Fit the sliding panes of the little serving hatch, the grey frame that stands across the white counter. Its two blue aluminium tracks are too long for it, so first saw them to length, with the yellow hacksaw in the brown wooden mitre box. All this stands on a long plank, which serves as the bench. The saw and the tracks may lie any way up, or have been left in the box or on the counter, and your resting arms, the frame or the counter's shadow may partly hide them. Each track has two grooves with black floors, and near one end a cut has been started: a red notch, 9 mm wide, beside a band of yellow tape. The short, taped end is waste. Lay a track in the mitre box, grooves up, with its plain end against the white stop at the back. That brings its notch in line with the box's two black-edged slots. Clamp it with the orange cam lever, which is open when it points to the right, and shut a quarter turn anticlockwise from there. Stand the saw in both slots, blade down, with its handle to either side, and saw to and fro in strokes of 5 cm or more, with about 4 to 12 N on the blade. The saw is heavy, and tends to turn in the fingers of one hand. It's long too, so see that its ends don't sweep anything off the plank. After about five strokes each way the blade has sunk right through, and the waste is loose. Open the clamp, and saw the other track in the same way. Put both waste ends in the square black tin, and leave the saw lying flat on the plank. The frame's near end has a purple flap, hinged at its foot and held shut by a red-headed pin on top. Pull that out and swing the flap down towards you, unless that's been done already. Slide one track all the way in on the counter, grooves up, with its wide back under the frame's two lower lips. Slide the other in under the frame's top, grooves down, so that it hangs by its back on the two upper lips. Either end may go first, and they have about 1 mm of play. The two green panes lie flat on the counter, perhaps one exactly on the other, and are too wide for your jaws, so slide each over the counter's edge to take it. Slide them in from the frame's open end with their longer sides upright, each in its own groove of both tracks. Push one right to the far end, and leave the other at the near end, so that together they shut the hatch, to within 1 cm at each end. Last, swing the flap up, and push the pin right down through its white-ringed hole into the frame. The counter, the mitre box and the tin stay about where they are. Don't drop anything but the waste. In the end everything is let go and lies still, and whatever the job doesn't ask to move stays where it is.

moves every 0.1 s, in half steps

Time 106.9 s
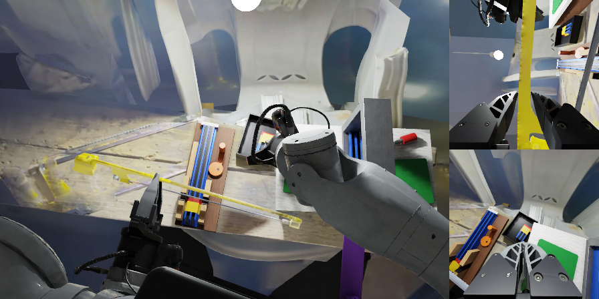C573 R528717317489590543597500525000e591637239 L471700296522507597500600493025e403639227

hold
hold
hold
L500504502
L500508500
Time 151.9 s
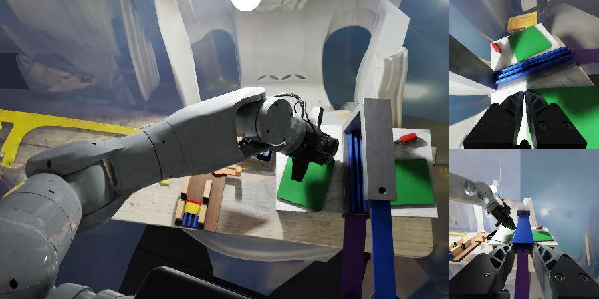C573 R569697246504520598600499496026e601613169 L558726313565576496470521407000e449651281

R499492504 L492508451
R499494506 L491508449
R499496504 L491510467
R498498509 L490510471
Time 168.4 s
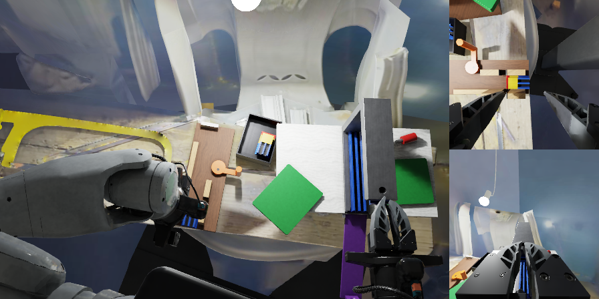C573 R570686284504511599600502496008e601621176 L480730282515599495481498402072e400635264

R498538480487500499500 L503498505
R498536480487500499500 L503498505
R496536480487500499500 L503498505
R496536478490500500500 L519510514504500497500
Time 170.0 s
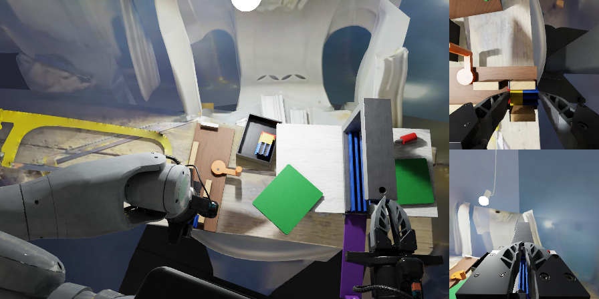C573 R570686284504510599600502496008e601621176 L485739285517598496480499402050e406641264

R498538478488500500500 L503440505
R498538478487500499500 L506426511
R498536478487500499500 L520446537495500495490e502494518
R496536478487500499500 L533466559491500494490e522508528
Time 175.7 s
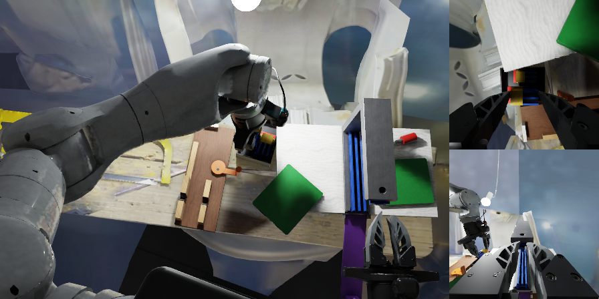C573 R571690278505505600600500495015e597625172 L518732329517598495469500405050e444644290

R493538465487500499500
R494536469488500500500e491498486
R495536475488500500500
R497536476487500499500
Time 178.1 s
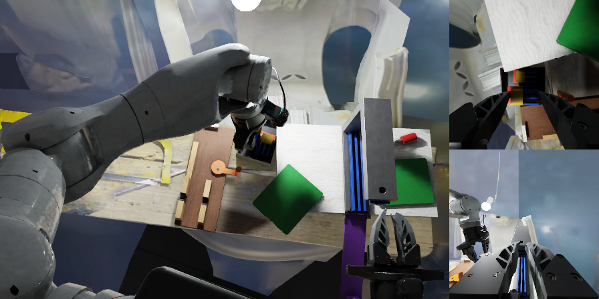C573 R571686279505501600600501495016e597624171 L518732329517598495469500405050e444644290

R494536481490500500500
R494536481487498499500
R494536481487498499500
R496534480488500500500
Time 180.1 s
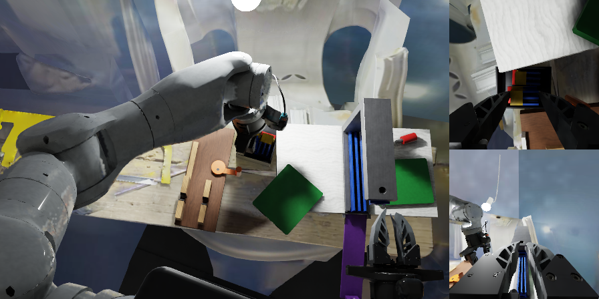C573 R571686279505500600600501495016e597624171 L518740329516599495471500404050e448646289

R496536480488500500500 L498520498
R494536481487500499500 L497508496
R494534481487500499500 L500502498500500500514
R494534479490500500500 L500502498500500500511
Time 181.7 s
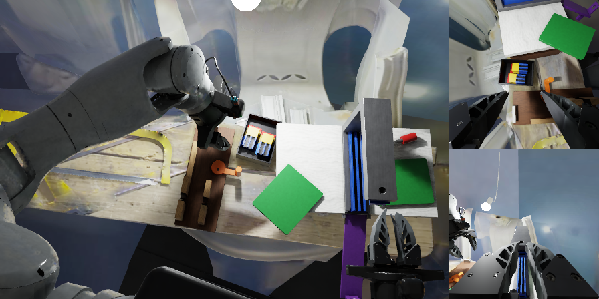C573 R571686279505500600600501495016e597624171 L504722326543590490477500403060e420642281

R494536479487500499500 L449472488494492471500
R494536479487500499500 L447472489494490471500
R494536479490498500500 L463486491495494485500
R494536481490498500500 L485498499
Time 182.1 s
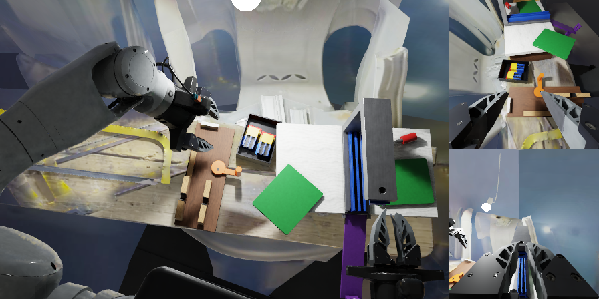C573 R571685279504500600600501496016e597624171 L496718324556582489481500402060e410639275

R496536480487500499500
R496536480488500500500
R494536479488500500500
R494536479487500499500
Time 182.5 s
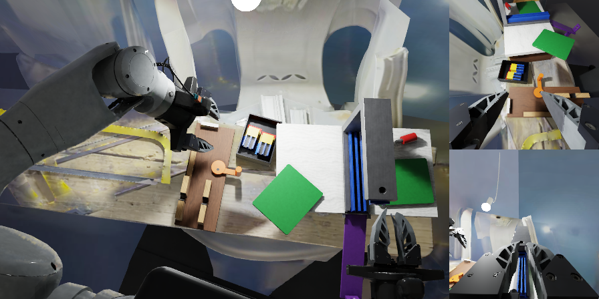C573 R571686279505500600600501495016e597624171 L497718324556582489481500402060e410639275

R494536479487500499500
R494536479488500500500
R494536479488500500500
R494536479488500500500
R494536479490500500500
R494536479488500500500
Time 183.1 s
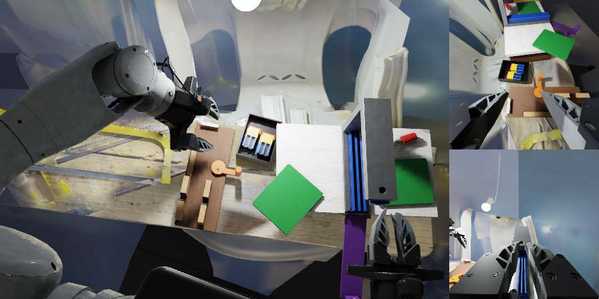C573 R571685279505500600600501495016e597624171 L497718324556582489481500402060e410639275

R496538478487500499500
R496536478487498499500
R496536478487498499500
R496538478488500500500
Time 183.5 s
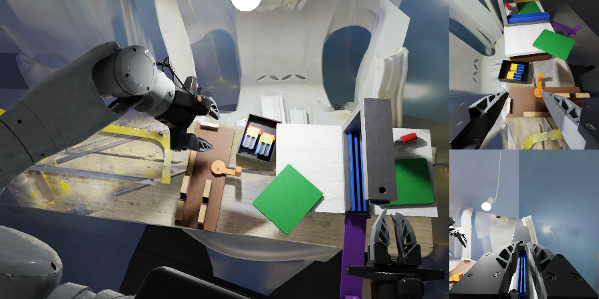C573 R571685279505501600600500495016e597624171 L497718324556582489481500402060e410639275

R494538479488500500500
R494536479488500500500
R494536481488500500500
R494538479488500500500
R494536479489500498500
R494536479489500498500
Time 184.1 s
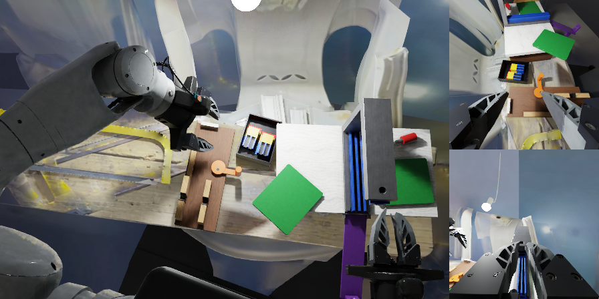C573 R571685279505500600600500495016e597624171 L497718324556582489481500402060e410639275

R496538478488500500500
R496538480488500500500
R496538480488500500500
R496536478487500499500
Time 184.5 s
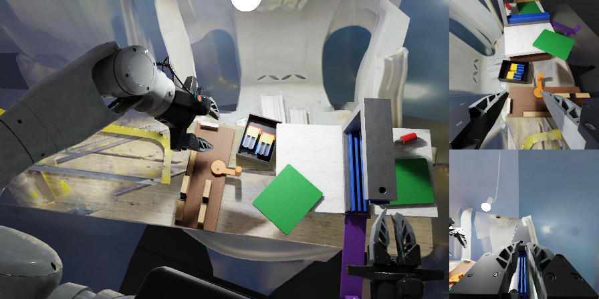C573 R571686279505500600600501495016e597624171 L497718324556582489481500402060e410639275

R494536479487500499500
R494536479488498500500
R494536481488498500500
R496536480487500499500
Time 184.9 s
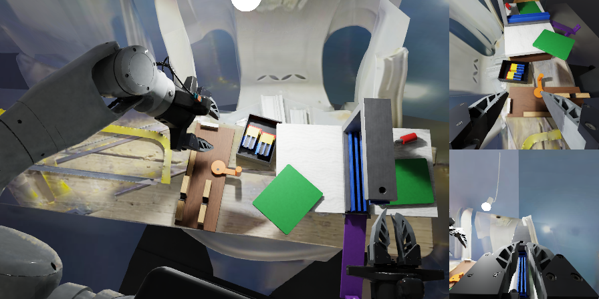C573 R571686279505501600600501495016e597624171 L497718324556582489481500402060e410639275

R496536480489500498500
R494534479490500500500
R494536479488500500500
R494536481488500500500
R494536481488500500500
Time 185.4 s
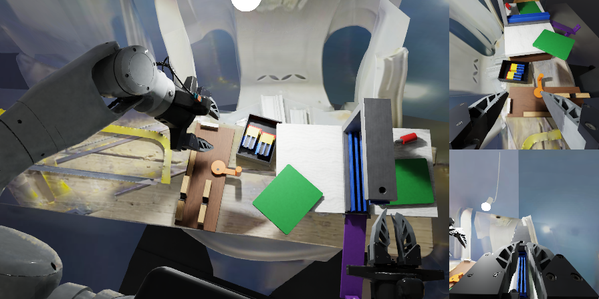C573 R571686279505500600600501495016e596624171 L497718324556582489481500402060e410639275

R483548477489498484507
R472560473489496466507
R473568469490496461510
R473568469490496463507
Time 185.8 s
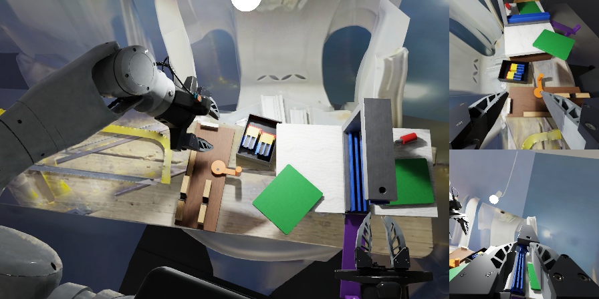C573 R566690277501498600597478498026e592629170 L497718324556582489481500402060e410639275

R474568471490498463511
R472566473490498463508
R472564473490498461510
R472564473490498461507
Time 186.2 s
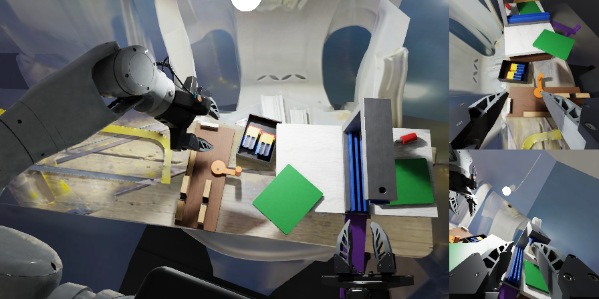C573 R562696276498497600587451500039e585634169 L497718324556582489481500402060e410639275

R472564471490496463510
R470562472490496463508
R470562472490496461510
R468562472490496463507
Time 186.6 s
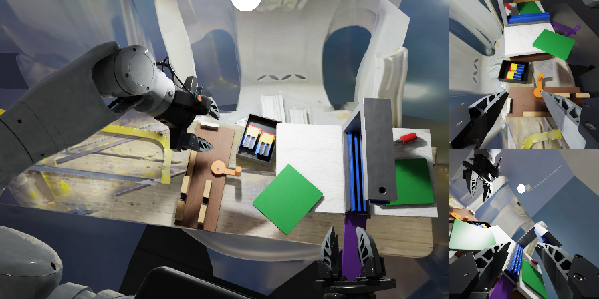C573 R557703274494498600570428502052e581638169 L497718324556582489481500402060e410639275

R468562472492498463508e467522499
R468560472492498461505e465520499
R470560472492498461500
R472558473492496463500
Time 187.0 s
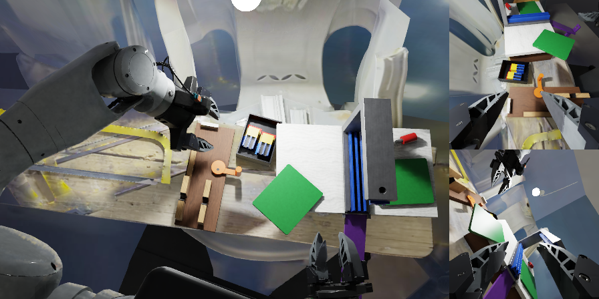C573 R551709272491498600547412503057e575643170 L497718324556582489481500402060e410639275

R468558472492496463500
R468556472492496461500
R468554472493496465500
R474548473492498471500
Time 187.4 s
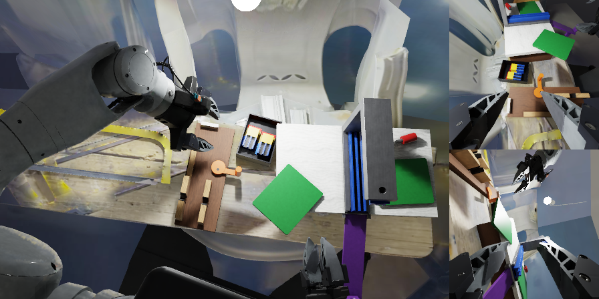C573 R547715271488500599522402503057e572646173 L497718324556582489481500402060e410639275

R476544474493498477500
R483534477493500487500
R485532479491500487500
R483534477491500486500
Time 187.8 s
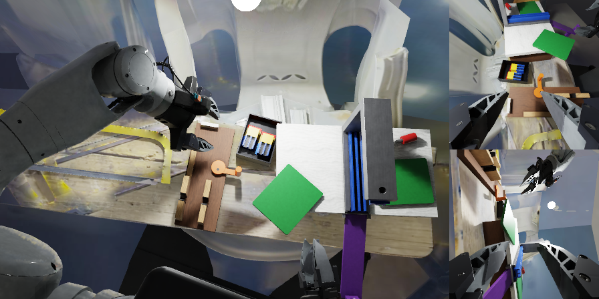C573 R545718270487501599511401503057e571647174 L497718324556582489481500402060e410639275

R483534475493500487500
R483532477493498487500
R483532477491498487500
R485532477491500487500
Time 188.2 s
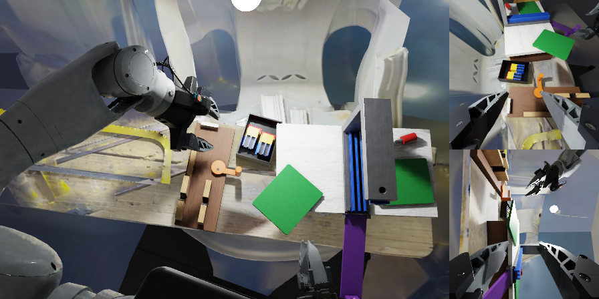C573 R543719270486502599502400503057e570648174 L497718324556582489481500402060e410639275

R485530477492500491500
R489526478493500495500
R492524479493500497500
R492522479493500497500
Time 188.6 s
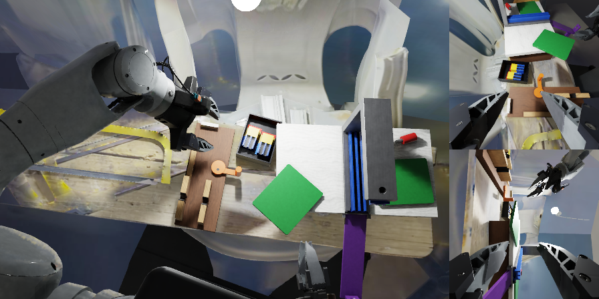C573 R543720269486503599500400503057e569648175 L497718324556582489481500402060e410639275

R490522480491500498500
R491522477492502500500
R491522477494502499500
R491522477493502497500
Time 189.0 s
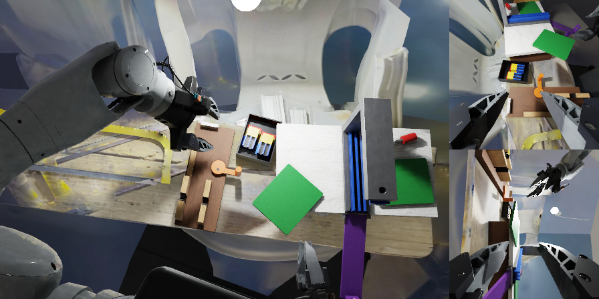C573 R542720270486502599500400502057e569648175 L497718324556582489481500402060e410639275

R491524477491500498500
R491522477491500498500
R491520477492500500500
R491522477494500499500
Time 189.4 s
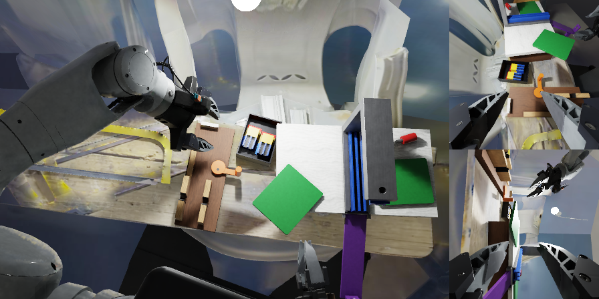C573 R542720270486502599500400502057e569648175 L497718324556582489481500402060e410639275

R493524477491500498500
R493524477491502498500
R491520477494502499500
R491522477494500499500
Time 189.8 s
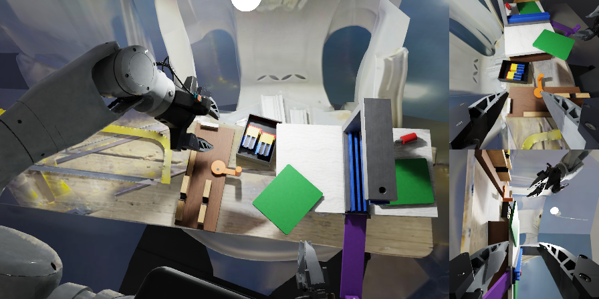C573 R542720270486502599500400502057e569648175 L497718324556582489481500402060e410639275

R493524477491500498500
R494522479491502498500
R492522479491502498500
R491522477491500498500
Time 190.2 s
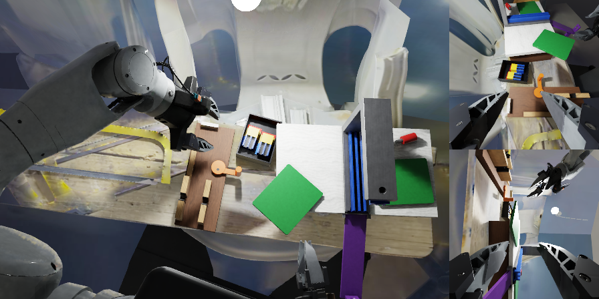C573 R542720270486503599500400503057e569648175 L497718324556582489481500402060e410639275

R491522477492500500500
R493522475494500499500
R493522475493502497500
R491524477491502498500
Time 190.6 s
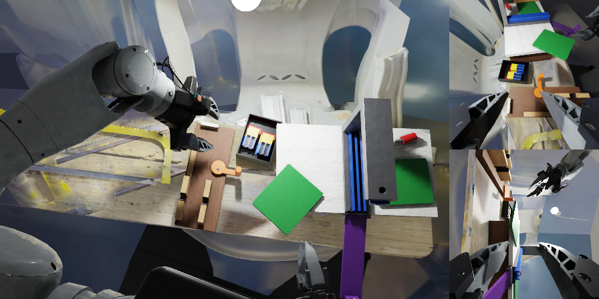C573 R543720270486502599499400502057e569648175 L497718324556582489481500402060e410639275

R492522479492500500500
R491522477492500500500
R491522477491502498500
R491522477491502498500
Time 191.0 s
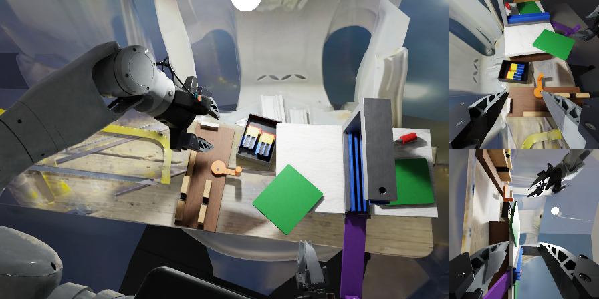C573 R542720270486503599500400503057e569648175 L497718324556582489481500402060e410639275

R491522477492500500500
R493522477494500499500
R493522477493500497500
R493524477491502498500
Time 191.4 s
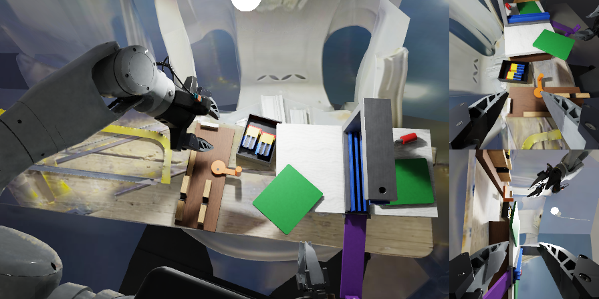C573 R542720269486502599500400502057e569648175 L497718324556582489481500402060e410639275

R492522479491502498500
R492522479492500500500
R491522477492500500500
R493522477493502497500
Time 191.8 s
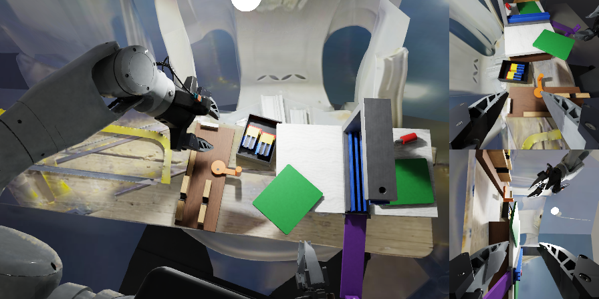C573 R542720270486503599500400503057e569648175 L497718324556582489481500402060e410639275

R493522477493502497500
R493522477492500500500
R493522477492500500500
R493522477491502498500
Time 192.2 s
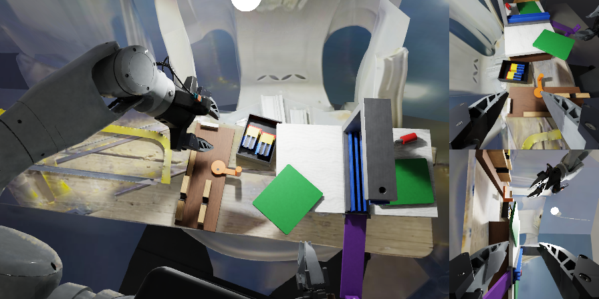C573 R542720270486503599500400503057e569648175 L497718324556582489481500402060e410639275

R494522479491502498500
R491522477492500500500
R493524477494500499500
R493524477493502497500
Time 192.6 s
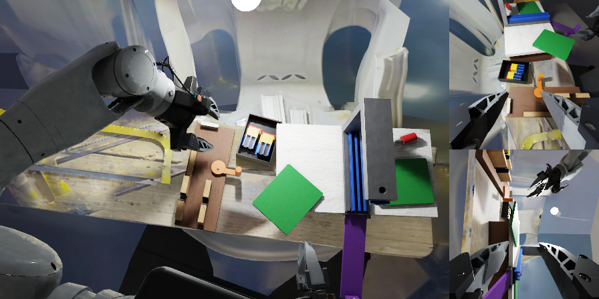C573 R542720269486502599500400502057e569648175 L497718324556582489481500402060e410639275

R492524479491502498500
R492522479492500500500
R491520477492500500500
R493522477491502498500
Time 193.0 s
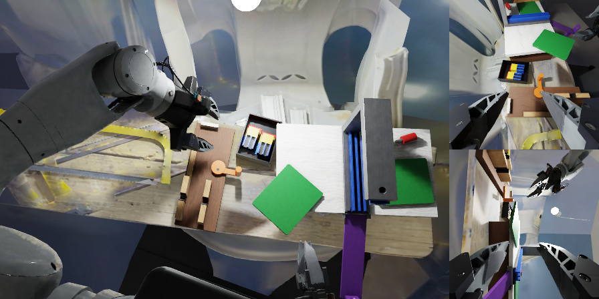C573 R542720270486503599500400503057e569648175 L497718324556582489481500402060e410639275

R493522477493502497500
R493522477492502500500
R493524477492500500500
R491522477491500498500
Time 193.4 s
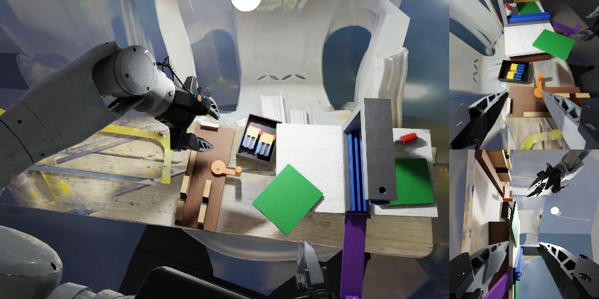C573 R542720270486503599500400503057e569648175 L497718324556582489481500402060e410639275

R493522477491502498500
R491522477493500497500
R493522477493500497500
R493522477492502500500
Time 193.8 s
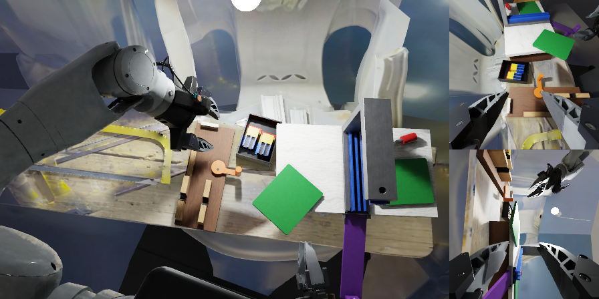C573 R542720269486503599500400503057e569648175 L497718324556582489481500402060e410639275

R492522479492502500500
R492522479492500500500
R491522477493500497500
R491522477493502497500
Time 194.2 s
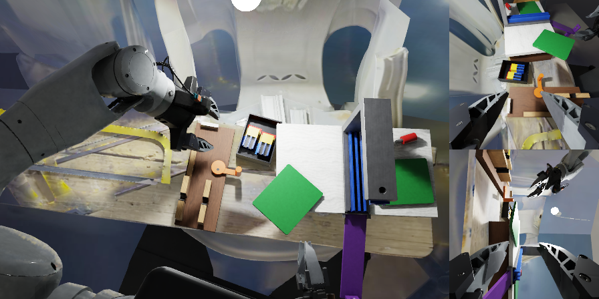C573 R542720269486502599500400502057e569648175 L497718324556582489481500402060e410639275

R494522479491502498500
R492522479492500500500
R493522477494500499500
R495522476493502497500
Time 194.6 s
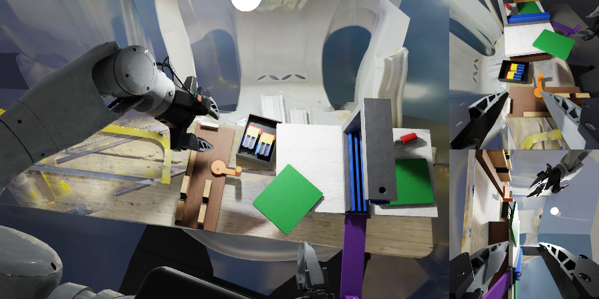C573 R542720269486502599500400502057e569648175 L497718324556582489481500402060e410639275

R494524479491502498500
R492522479492502500500
R492520479492500500500
R492522479492500500500
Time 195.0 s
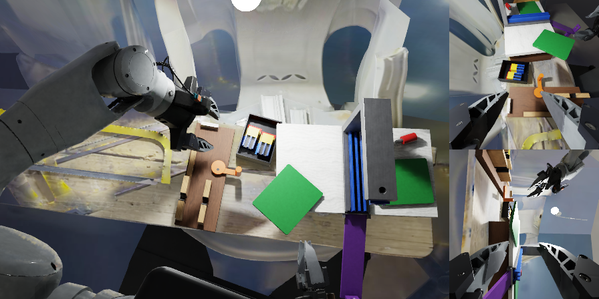C573 R542720270486503599500400503057e569648175 L497718324556582489481500402060e410639275

R493522477491502498500
R493522477493502497500
R491522477494500499500
R491524477492500500500
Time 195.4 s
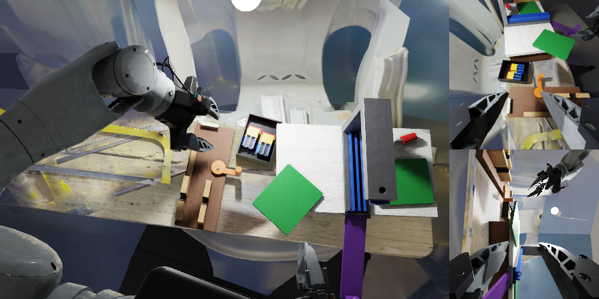C573 R542720269486502599500400502057e569648175 L497718324556582489481500402060e410639275

R492522479491502498500
R493522477491502498500
R493522477492500500500
R493522477492500500500
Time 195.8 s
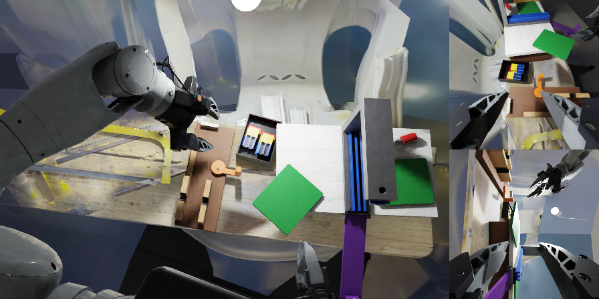C573 R542720270486503599500400503057e569648175 L497718324556582489481500402060e410639275

R493522477493502497500
R493522477493502497500
R492522479491500498500
R494522479491500498500
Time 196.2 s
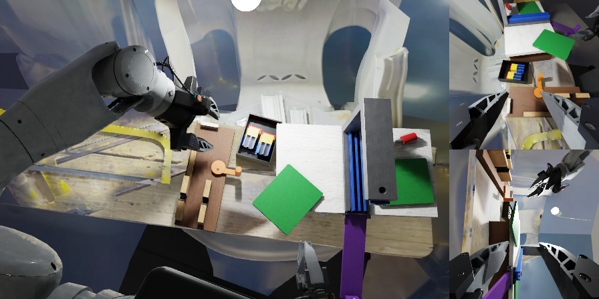C573 R542720270486503599500400503057e569648175 L497718324556582489481500402060e410639275

R493522477494500499500
R491522477494502499500
R492524479491502498500
R492522479491502498500
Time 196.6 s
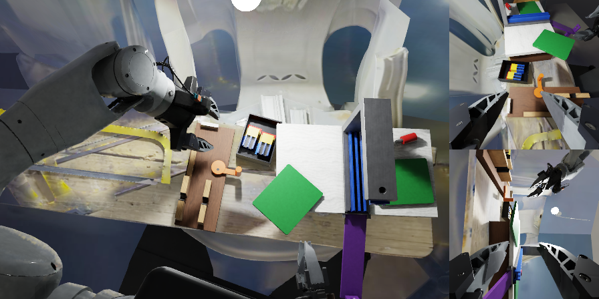C573 R542720270486503599500400503057e569648175 L497718324556582489481500402060e410639275

R493520477492500500500
R493522477492500500500
R493524477491502498500
R493524477491502498500
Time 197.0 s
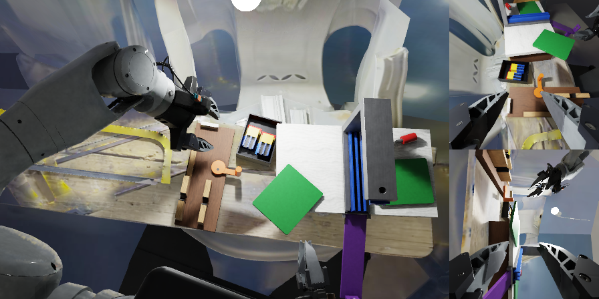C573 R542720270486503599500400503057e569648175 L497718324556582489481500402060e410639275

R491522477494500499500
R491522477494500499500
R493524477491502498500
R492522479491502498500
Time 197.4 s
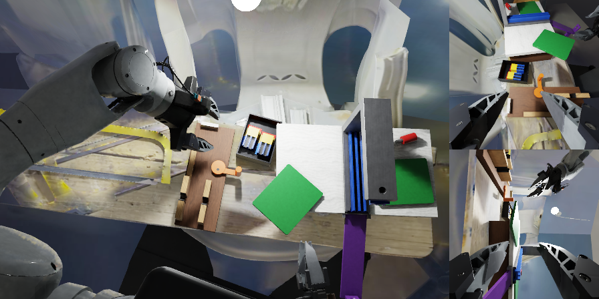C573 R542720270486503599500400503057e569649175 L497718324556582489481500402060e410639275

R491522477492502500500
R493530485494502499500e489508506
R495548503498502498500e472528534
R494558522502502498500e459540558
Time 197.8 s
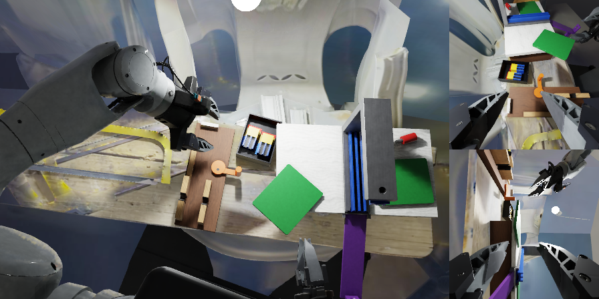C573 R543724272486500599500400500057e566651178 L497718324556582489481500402060e410639275

R492550522502500498500e464534552
R491534504e481516526
R493524487493502497500
R494522479491502498500
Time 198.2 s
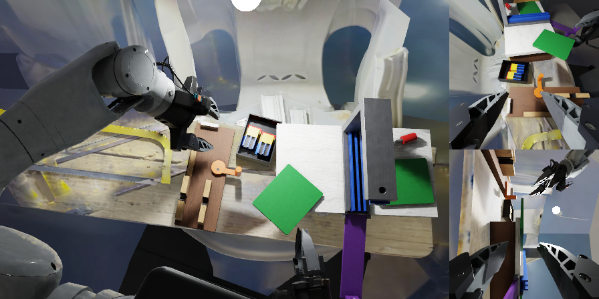C573 R542726276486497599500400497057e563655185 L497718324556582489481500402060e410639275

R494522479491502498500
R494520479493500497500
R496520478493500497500
R496522478493500497500
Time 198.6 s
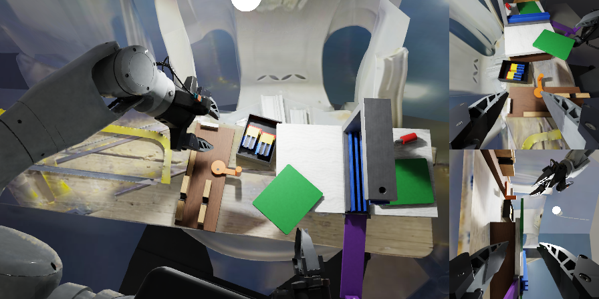C573 R542726276486498599500400498057e563655185 L497718324556582489481500402060e410639275

R494522479493502497500
R494522481493502497500
R492520481494500499500
R494520481493500497500
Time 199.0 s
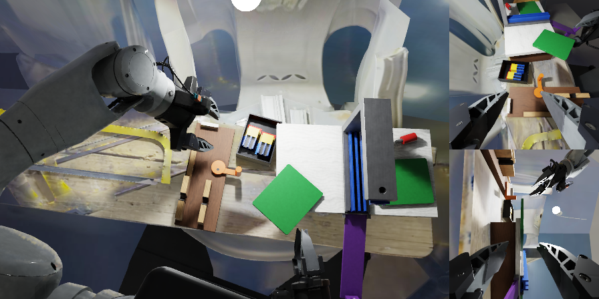C573 R542726276486497599501400497057e562655185 L497718324556582489481500402060e410639275

R494520481493502497500
R494520481491502498500
R494520481491500498500
R496520478493500497500
